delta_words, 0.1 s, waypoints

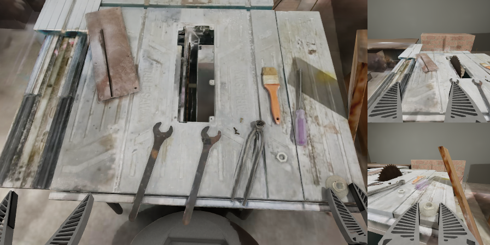R 363 537 49, -18 24 95, 98 0 19, 48. L -227 385 24, 2 39 92, 100 1 -3, 119. Camera 551, -1 92 39, 100 1 0

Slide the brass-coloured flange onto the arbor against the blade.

R up 20 near 5 tipaway 0 close 11
